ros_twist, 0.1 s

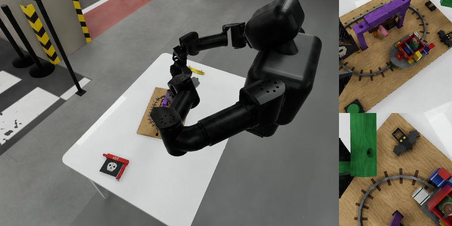R 522 -178 119, 5 -1 -100, 52 85 1, 16. L 398 79 211, 23 -28 -93, -89 32 -32, 35. Camera 49 745 1082, 31 -55 -78, -87 -50 0

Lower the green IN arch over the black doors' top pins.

right_twist: {linear: {x: -0.070, y: 0.074, z: 0.052}, angular: {x: 0.12, y: 0.39, z: -0.30}}
right_gripper: {position: 0.000}
left_twist: {linear: {x: -0.011, y: -0.059, z: 0.048}, angular: {x: -0.12, y: -0.26, z: -0.37}}
left_gripper: {position: 0.036}
